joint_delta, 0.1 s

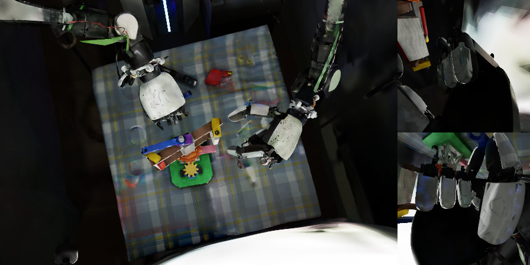R joints -26 -70 37 -92 -55 37, 369 -59 51, -9 50 -86, -98 -19 0, 9, tips 39 91 69, 40 55 75, 22 77 8, 37 76 -6, 51 75 -20. L joints 43 -73 95 21 -48 -26, 499 70 132, -28 -95 16, 96 -28 2, 57, tips 43 -112 70, 41 -29 72, 27 -70 9, 41 -69 -5, 55 -66 -17. Camera 666 -52 1104, -19 5 -98, 23 97 0

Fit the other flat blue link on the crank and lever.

R517515496504535464491t500500500 L500500500500500500506t500501500i500499500
